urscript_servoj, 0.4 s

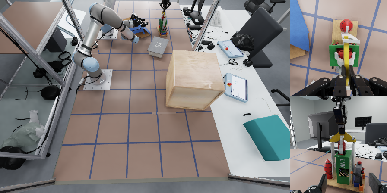R joints 143 -39 92 -226 -116 3, 484 286 199, 89 44 -12, 44 -90 0, 73. L joints -77 -116 -70 -83 89 -89, 688 390 256, 1 -1 -100, 98 21 1, 8. Camera 421 -1124 993, 3 49 -87, 100 -3 2
servoj([2.4940, -0.6756, 1.6057, -3.9396, -2.0316, 0.0611]) # right
rq_move(45) # right
servoj([-1.3442, -2.0263, -1.2266, -1.4513, 1.5593, -1.5601]) # left
rq_move(232) # left

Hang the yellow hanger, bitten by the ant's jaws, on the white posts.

rq_move(43) # right
servoj([-1.3422, -2.0313, -1.2239, -1.4437, 1.5555, -1.5032]) # left
rq_move(254) # left
